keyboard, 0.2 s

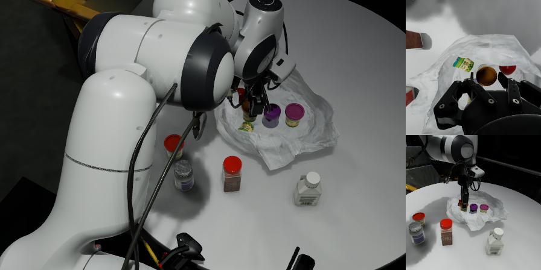R 121 1039 779, -2 100 -2, -13 1 99, 62. Camera 1101, 0 83 55, 100 0 0

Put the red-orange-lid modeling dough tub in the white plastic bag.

> a15 r25 s3 i1 q5 l1 x1
